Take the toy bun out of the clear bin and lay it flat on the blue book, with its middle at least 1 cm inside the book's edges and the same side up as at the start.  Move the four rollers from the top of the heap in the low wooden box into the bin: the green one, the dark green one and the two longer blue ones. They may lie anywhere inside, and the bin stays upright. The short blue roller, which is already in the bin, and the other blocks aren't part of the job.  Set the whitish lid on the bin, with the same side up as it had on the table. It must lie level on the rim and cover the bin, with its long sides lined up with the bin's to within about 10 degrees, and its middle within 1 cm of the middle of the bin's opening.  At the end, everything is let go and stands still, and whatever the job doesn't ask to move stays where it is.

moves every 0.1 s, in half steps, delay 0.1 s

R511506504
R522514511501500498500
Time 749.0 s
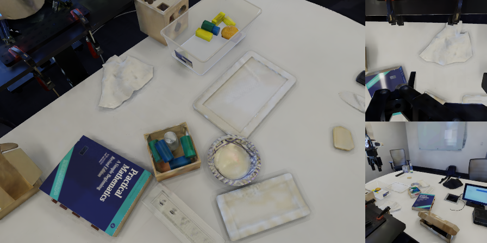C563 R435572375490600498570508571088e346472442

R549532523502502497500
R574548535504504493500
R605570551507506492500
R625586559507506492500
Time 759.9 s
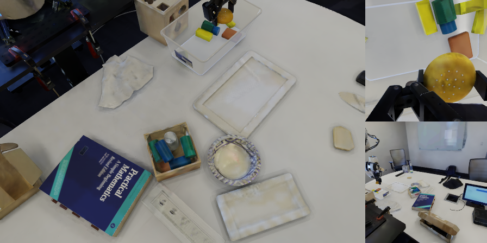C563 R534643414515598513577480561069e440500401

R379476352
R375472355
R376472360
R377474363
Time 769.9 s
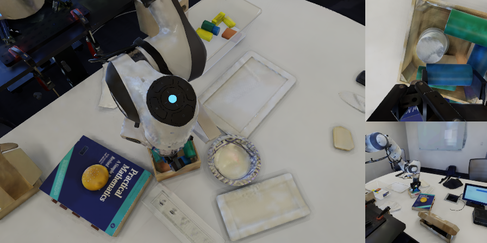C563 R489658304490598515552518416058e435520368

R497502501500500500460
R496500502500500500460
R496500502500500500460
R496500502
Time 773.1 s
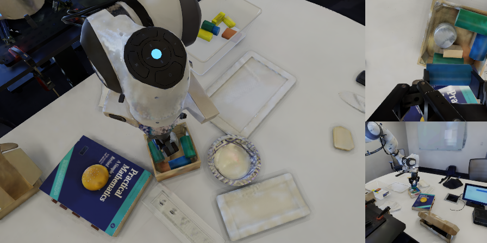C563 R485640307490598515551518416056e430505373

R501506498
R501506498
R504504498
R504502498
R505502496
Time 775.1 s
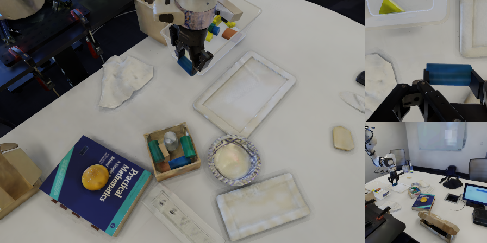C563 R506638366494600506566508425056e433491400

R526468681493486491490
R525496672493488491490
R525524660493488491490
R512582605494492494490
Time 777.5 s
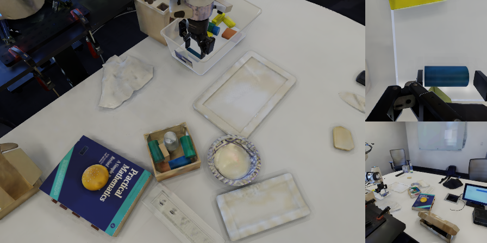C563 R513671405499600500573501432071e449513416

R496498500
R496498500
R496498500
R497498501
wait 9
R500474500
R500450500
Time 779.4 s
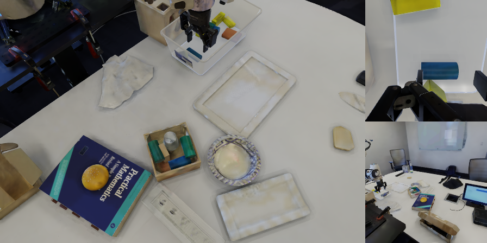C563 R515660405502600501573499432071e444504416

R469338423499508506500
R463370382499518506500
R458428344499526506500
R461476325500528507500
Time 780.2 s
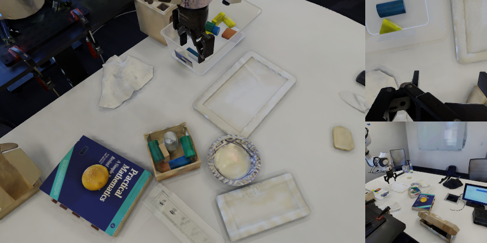C563 R508635366502600499557498418080e432488404

R501534319501528505500
R504536318501528505500
R503536320504528505500
R503538320504526505500
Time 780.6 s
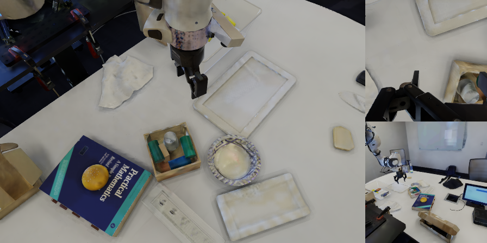C563 R505637339502600499543498410080e434494394

R507536341502522504500
R508532362502520504500
R513530401502514504500
R515524428502510504500
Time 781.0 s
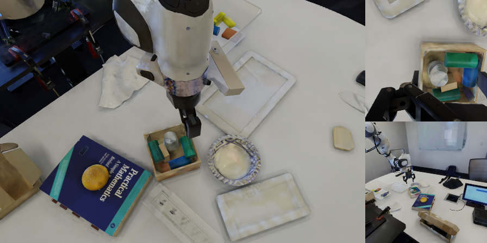C563 R503640316502600499532499405080e435502384

R516520454501506505500
R515516467503504507500
R511514478503504507500
R509512485502504504500
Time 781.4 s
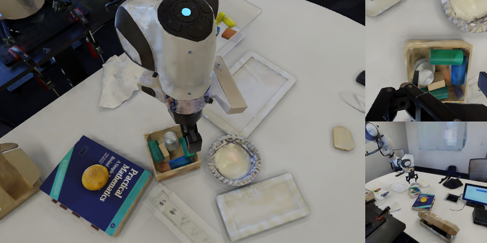C563 R504641310502600499529499404080e436507380

R505510487
R504510489
R504510489
R504510489
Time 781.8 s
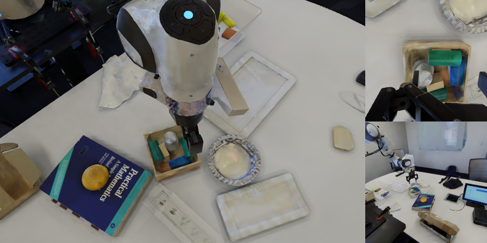C563 R504642309502600499529499404080e437508380

R504508489
R505506491
R503504495
hold
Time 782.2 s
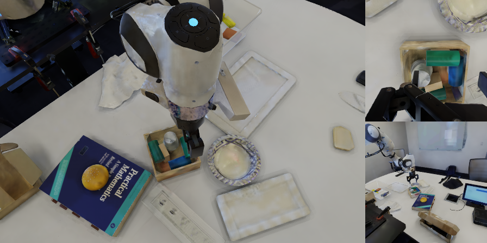C563 R504643308500600500528500404080e437510379

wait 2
R499496502
R499496502
R498498503
R498498503
R498498503
R498498503
R498498503
R496518502
R496536502502496501500
R496552502
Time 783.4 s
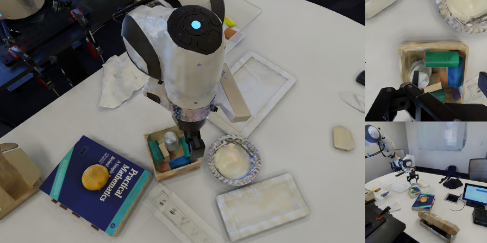C563 R505644308500600500527500404080e438511379

R499564502
R505560499
R511552493
R516544489497498493500
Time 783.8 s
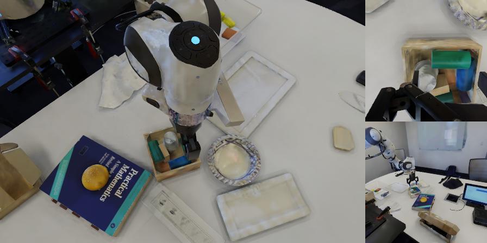C563 R502651309497600502528503404080e439514378

R517540487497498493500
R517538487497498493500
R519538488497498493500
R519534488497498493500
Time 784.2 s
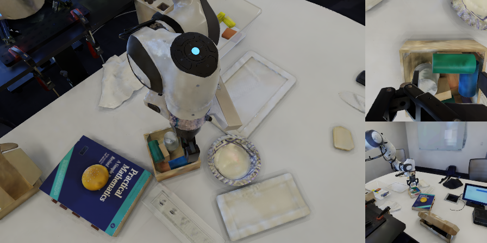C563 R502655309496600502528503404080e440518378

R519530488498498492500
R519524488498498492500
R516518489498498492500
R516514489497498493500
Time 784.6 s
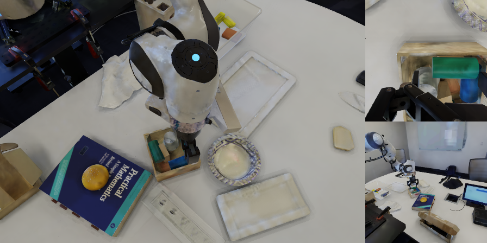C563 R502658309497600502528503404080e441520377

R516510489497498493500
R515510490497498493460
R515510490497498493460
R511510493499498495460
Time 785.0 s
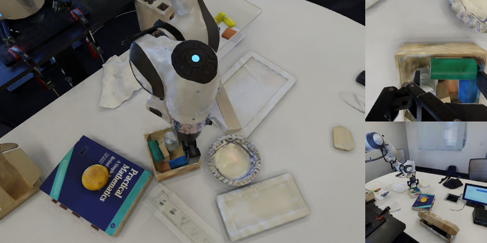C563 R503658309498600501528502404073e441520377

R508510495499498495460
R505506496499498497460
R501504498500498500460
R500504500500498500460
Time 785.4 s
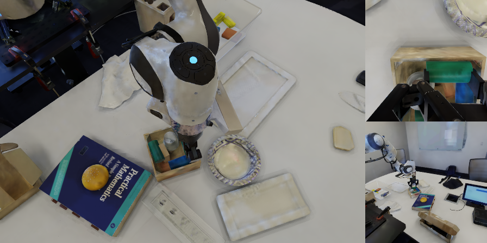C563 R504659308500600500528501404056e441521376

R499504502500498500460
R499504502
R499504502
R497504501
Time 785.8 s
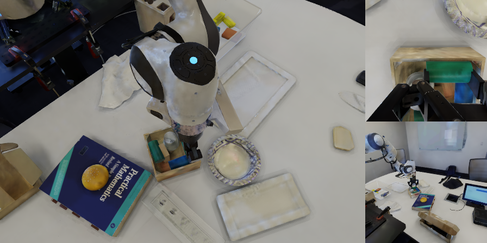C563 R504659308500600500529500404056e440521376

R497504501
R491492507
R486478512
R482460515
R478442517
R479416520
R479394520
R480394521
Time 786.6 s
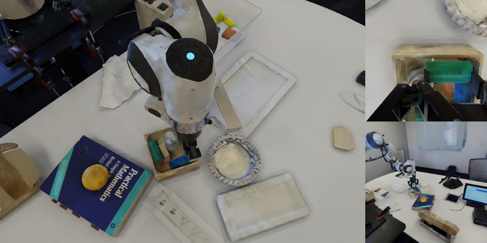C563 R504656308501600500529500404056e440518376

R475402522
R471424525501500505490
R469442524502500508490
R468456523502500508490
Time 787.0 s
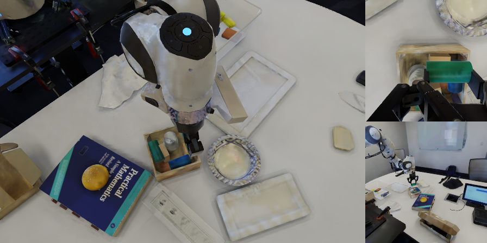C563 R505646308503600499529498404056e438512378

R472464520502500508490
R473468519502500508490
R474468517502500508490
R474468517502500508490
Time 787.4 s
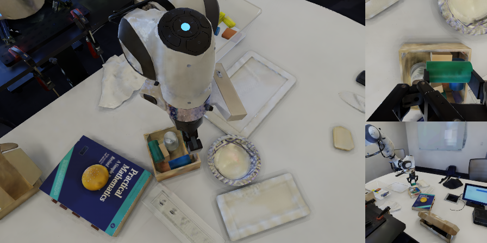C563 R504645308503600499529499404056e437510379

R476466516502500508490
R480468514501500505490
R487474511
R490486508
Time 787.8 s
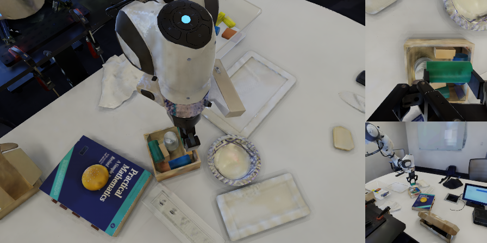C563 R502642310501600500529500404056e437508380

R493498503
R498504499
R502508497
R505506496
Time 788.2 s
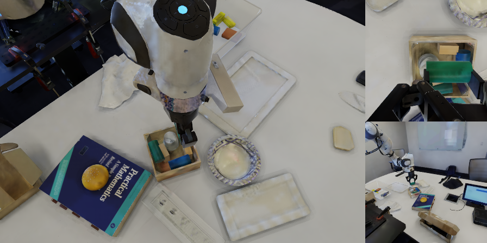C563 R501640311500600501529501404056e436505381

R506506494
R508506495
R508506495
R508506495
R506506494
R506504494
R508504495
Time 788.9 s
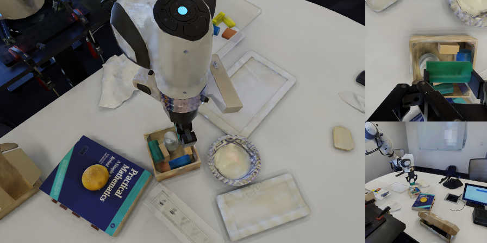C563 R500641311500600501528501404056e436505381

R508502495
R505502496
R502500497
hold
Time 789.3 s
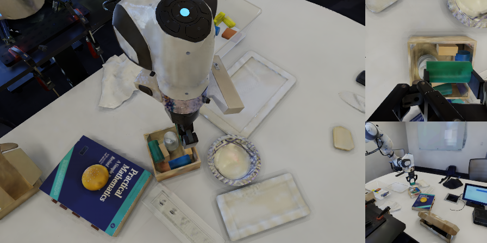C563 R501641310500600500529500404056e436506381

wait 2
R501498517500498500490
R504496535500494500490
R514492578500488500490
R517488620500482500490
R517482662500476500490
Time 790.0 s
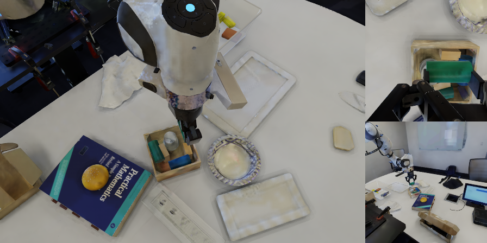C563 R504642315500600500532500405056e437506383

R515472689500474500490
R511466703500472500490
R505462706500472500490
R502460702503470499490
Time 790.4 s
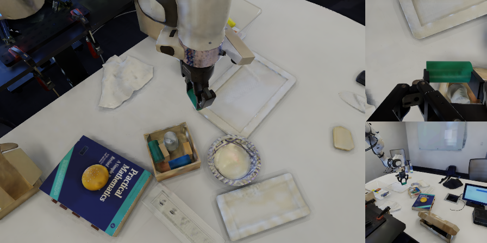C563 R511641340499600500544500410056e438500394

R498462697503470499490
R499462693501472498490
R498464690500472500490
R501466689500472500490
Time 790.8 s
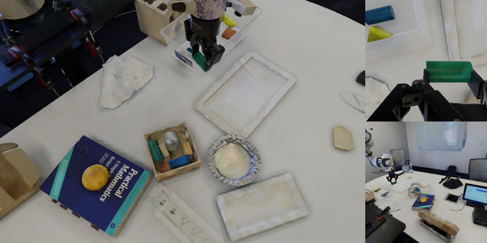C563 R515638370500600500558500418056e437494406

R502468690500472500490
R503496677500472500490
R502524664500472500490
R493582608500482500490
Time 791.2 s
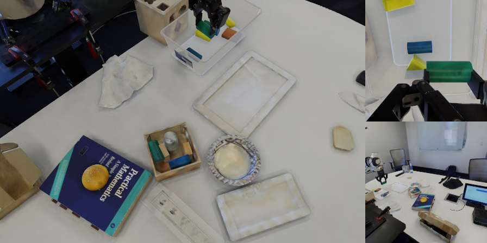C563 R519636400499600500569501428056e436492416

R490632555500490500490
R488652512
R493652491
R502624492
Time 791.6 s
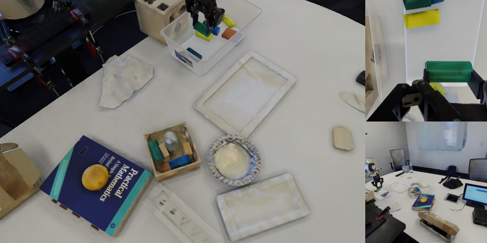C563 R517651411499600499574500432056e441499421

R508598498
R510568503
R508550507
R505532508
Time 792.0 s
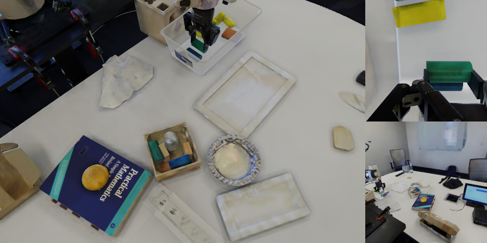C563 R517667409498600498573500432056e448511421

R503522507
R501512505504500498515
R502506504504500498515
R501502505504500498515
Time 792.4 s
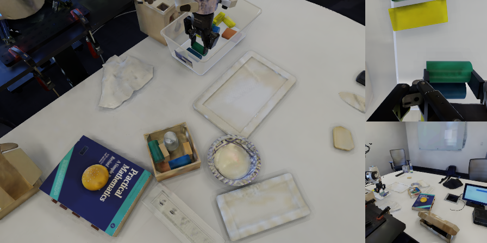C563 R517670410499600498573500432059e449514421

R501502505504500498509
R500502504
R500502504
R498502503
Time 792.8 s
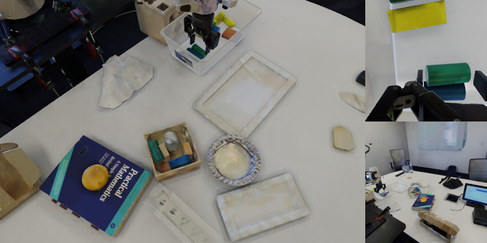C563 R517671410500600498573499432071e449514421

hold
hold
hold
hold
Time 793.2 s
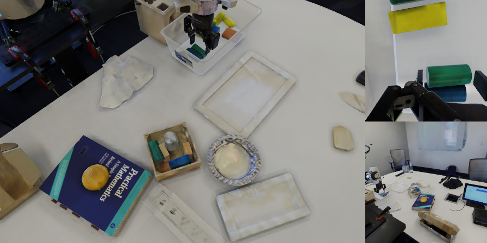C563 R518671410500600500573500432071e449514420

hold
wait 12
R500474500
R500452500
R497406501
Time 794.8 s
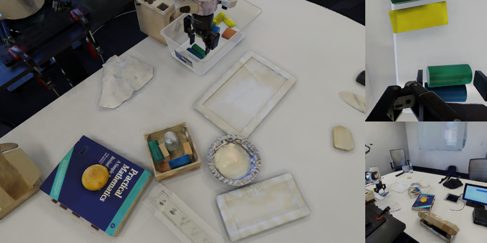C563 R518670410500600500573500432071e449513420

R496368500
R484334488
R473314475500498507500
R452334432500504507500
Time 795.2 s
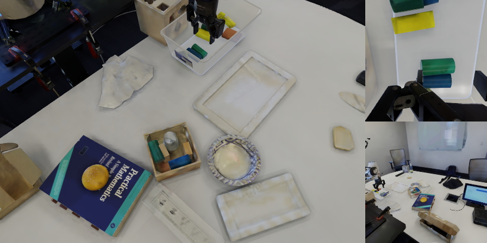C563 R520655409503600500573498432071e444503420

R436362394500510507500
R421420357499516509500
R414466336500518507500
R417498331500518507510
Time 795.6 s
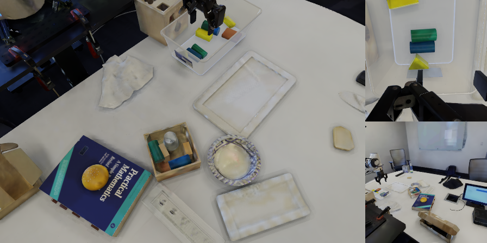C563 R515635394503600500569498428071e433489415

R423514333501518505510
R435516337502518504507
R444516338501518503500
R447518335500518500500
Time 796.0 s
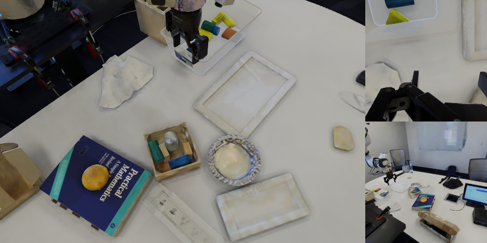C563 R503636367500600500561500421081e431487405

R451522333499518502500
R458524330500518500500
R462526326500518500500
R463528328502518501500
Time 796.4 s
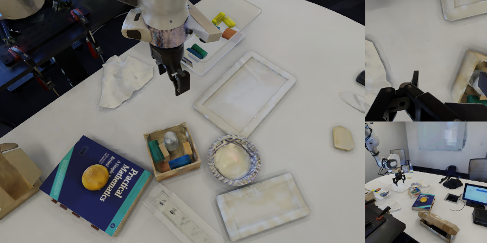C563 R492638342501600500553500415081e429489394

R462528330501518503500
R469526353502514504500
R477524374502512504500
R491520410504508505500
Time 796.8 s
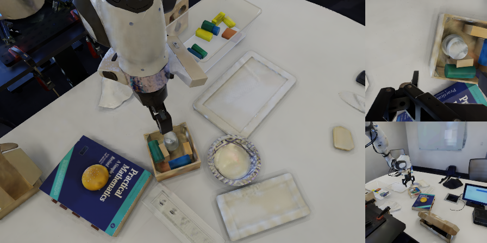C563 R484640317501600498545498411081e429494384

R499518436504506505500
R504514458505504503500
R506512471
R505510480
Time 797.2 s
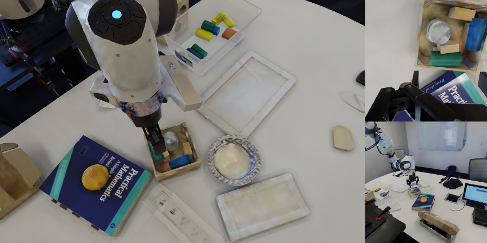C563 R482642308501600499542498409081e429498379

R505508487
R506506490
R507506492
R505506491
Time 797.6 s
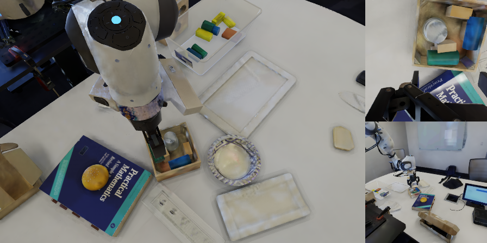C563 R482642307501600499541498409081e429499378

R505504491
R502504492
R500504496
hold
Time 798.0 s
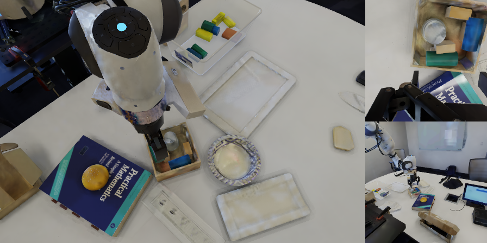C563 R483643306500600501541500409081e430500377

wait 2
R499496502
R499496502
R499496502
R499496502
R499496502
R499496502
R502518501498498499495
R506538501498496499495
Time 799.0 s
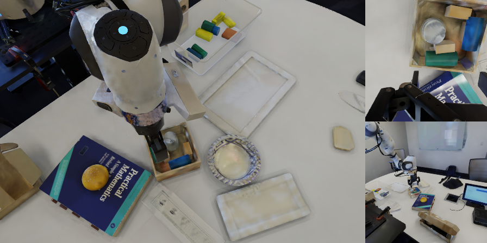C563 R483643306500600501541501409080e431501377

R507560500
R510578499
R513576494
R513568489
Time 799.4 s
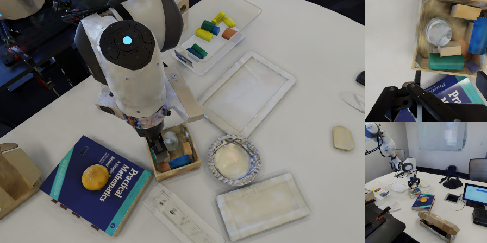C563 R482649307499600502543502410076e432504376

R513556487
R514546485
R513542487496500495500
R514540488496500495500
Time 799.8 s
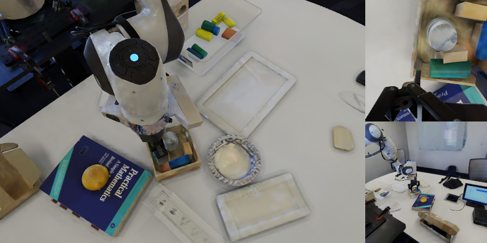C563 R482657307498600501543502410076e434510375

R513536489
R513532489
R512526491496500495500
R512520491496500495500
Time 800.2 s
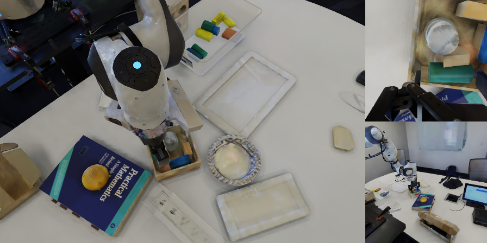C563 R482660307498600501543502410076e435512374

R512514491496500495500
R512512491496500495500
R511512493496500495460
R511512493496500495460
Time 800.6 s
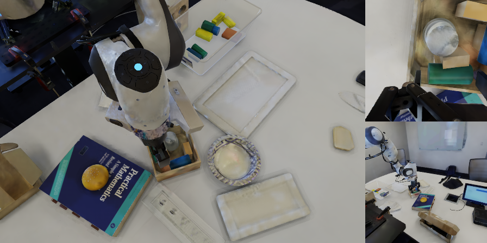C563 R483660306498600501543502410074e435513374

R508512495498500496460
R505508496499500497460
R502506497501500498460
R501506498500500500460
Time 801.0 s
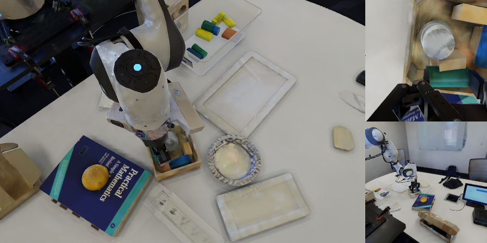C563 R484661306500600500543500410056e435514373

R500506500500500500460
R499506502
R499504502
R499504502
R499504502
R492490509
R486476515
R482456517
R480436521
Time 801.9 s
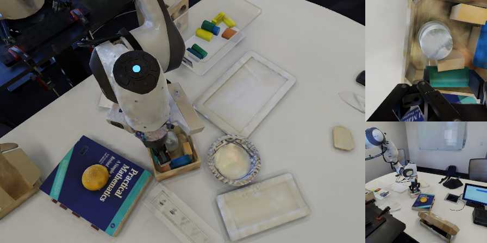C563 R484661305500600500543500410056e435513373

R479406523
R480378521
R480376521
R477388523
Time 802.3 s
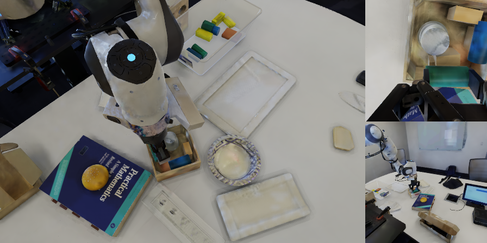C563 R485654305502600499543498410056e433509374

R472412527504500505490
R469434528503500507490
R468452525505500508490
R469462524505500508490
